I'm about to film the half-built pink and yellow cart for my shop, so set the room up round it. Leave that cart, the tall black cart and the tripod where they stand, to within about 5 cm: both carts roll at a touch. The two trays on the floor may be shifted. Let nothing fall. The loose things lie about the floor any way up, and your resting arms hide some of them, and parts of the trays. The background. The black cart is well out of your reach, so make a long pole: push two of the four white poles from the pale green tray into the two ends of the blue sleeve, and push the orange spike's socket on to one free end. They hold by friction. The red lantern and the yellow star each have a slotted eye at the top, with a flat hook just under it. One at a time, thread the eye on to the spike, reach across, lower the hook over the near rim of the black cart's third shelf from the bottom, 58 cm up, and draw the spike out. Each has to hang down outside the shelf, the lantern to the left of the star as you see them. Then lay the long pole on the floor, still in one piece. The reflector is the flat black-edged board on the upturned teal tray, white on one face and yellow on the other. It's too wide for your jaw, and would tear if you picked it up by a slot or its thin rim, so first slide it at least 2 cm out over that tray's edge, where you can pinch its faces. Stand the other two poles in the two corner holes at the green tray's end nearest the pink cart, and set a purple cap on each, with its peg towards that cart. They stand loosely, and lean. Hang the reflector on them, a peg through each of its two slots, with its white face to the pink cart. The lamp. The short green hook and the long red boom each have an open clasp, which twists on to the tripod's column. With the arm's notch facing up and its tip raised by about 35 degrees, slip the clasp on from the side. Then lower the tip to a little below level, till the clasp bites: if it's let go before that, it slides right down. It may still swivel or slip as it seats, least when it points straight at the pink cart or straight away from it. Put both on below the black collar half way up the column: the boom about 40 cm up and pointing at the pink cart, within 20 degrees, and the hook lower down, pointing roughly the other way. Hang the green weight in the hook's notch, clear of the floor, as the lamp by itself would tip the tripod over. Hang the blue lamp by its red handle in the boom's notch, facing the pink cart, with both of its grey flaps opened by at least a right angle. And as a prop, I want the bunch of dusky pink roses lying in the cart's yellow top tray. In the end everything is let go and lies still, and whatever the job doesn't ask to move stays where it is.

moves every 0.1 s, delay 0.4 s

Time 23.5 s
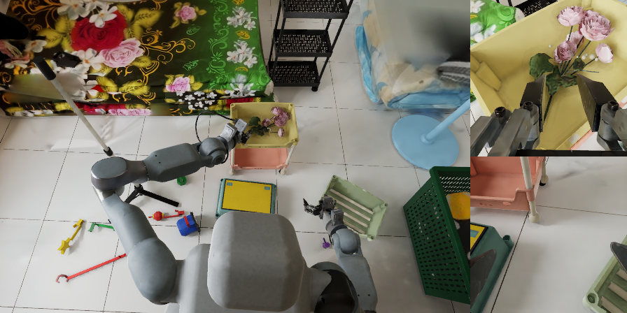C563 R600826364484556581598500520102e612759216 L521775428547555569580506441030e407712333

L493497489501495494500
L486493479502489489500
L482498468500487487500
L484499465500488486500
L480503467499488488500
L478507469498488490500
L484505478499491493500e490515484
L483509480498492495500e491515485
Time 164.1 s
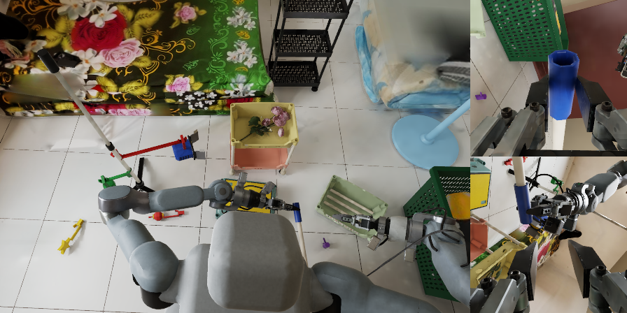C563 R592744320414541530450419468030e635656230 L567768329596519481514404474024e406738323

R560594510499497478500e525549520
R565602511499496476500e523553524
R568606513499494474500e520557530
R569606516499492473500e516558535
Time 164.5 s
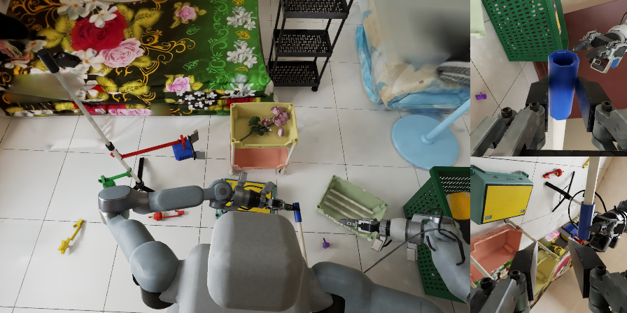C563 R608771321425560528434432467030e642668234 L567768329596519481514404474024e406738323

R567601521500490472500e511557540
R565594527501488471500e505556544
R561583533502486471500e500552546
R556570540503484472500e494549548
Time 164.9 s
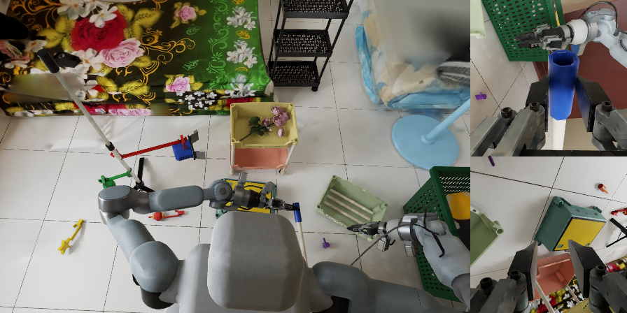C563 R637819327453586519416464458030e650693248 L567768329596519481514404474024e406738323

R548556546504483474500e490543547
R541543552505483476500e487538545
R533531553505484478500e485532542
R524520552505485481500e484525537
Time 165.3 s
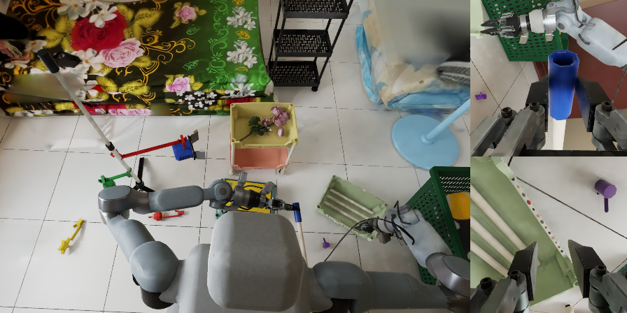C563 R658849338484598516419496442030e650711263 L567768329596519481514404474024e406738323

R517511546504487485500e486519530
R511506535503490489500e489513522
R507502522503494493500e493507513
R504500509501498497500e497502505
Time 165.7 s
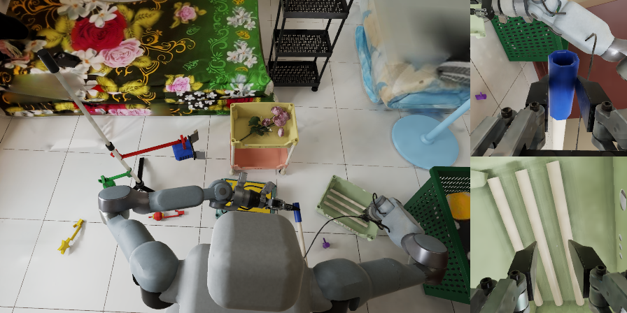C563 R671863359511597522438524425030e645724279 L567768329596519481514404474024e406738323

R502500502
hold
hold
hold
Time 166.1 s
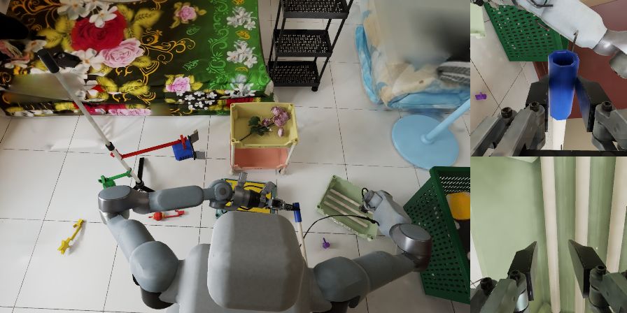C563 R673864368519595527449532420030e642728286 L567768329596519481514404474024e406738323

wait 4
R503514504
R506525506
R507528504
R510522500e482517520
R510517500e484513519
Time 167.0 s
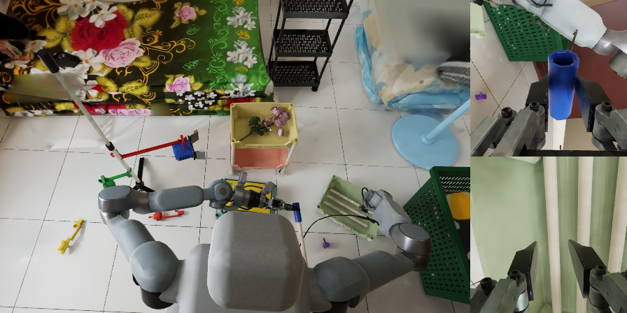C563 R674865370519594527449533420030e640730288 L567768329596519481514404474024e406738323

R509513501
R508510502
R506509500
R505509498
